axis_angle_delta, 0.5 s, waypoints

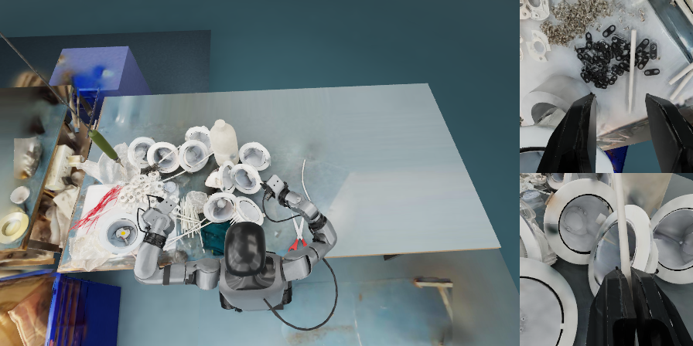R 335 -52 152, 63 69 -36, 76 -65 7, 5. L 203 362 115, 19 23 -95, -56 -77 -30, 34. Camera -129 -23 1151, 46 -2 -89, -4 -100 0

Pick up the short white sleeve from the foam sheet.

right position: 5.8 -9.9 -5.6; rotation: 0.01 0.32 -0.95 30.7; gripper: 0.0
left position: 0.2 -0.1 -4.4; rotation: 0.40 0.88 0.26 12.1; gripper: 2.2
